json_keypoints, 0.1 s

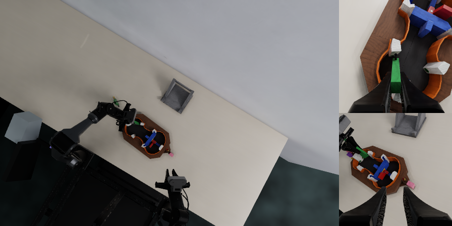R 225 -184 245, 50 48 -72, 42 -86 -28, 24. L 337 135 72, 1 -52 -86, -95 -28 16, 11. Camera 399 -84 1314, 7 5 -100, 50 -86 -1
{"right": {"points": [164.5, -241.2, 331.1, 215.4, -164.8, 250.8, 233.7, -202.7, 238.3]}, "left": {"points": [336.1, 197.4, 174.2, 322.5, 130.9, 74.0, 351.6, 139.6, 69.0]}}

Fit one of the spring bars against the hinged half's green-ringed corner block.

{"right": {"points": [164.7, -241.3, 331.2, 215.3, -164.7, 250.8, 233.7, -202.8, 238.2]}, "left": {"points": [335.3, 191.7, 175.7, 328.0, 131.0, 72.0, 346.9, 136.9, 69.1]}}
